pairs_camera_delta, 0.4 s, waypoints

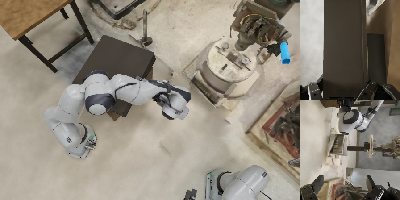R 191 410 878, 35 -82 45, 7 -46 -89, 88. L -76 -119 1154, -79 -57 21, 2 32 95, 77. Camera 1343, 0 -30 -95

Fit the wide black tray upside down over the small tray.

R: position x=+0 y=+0 z=+0 grip=-1 | L: position x=+9 y=+25 z=+10 rotation rx=-0.2 ry=+0.1 rz=-0.5 grip=-41
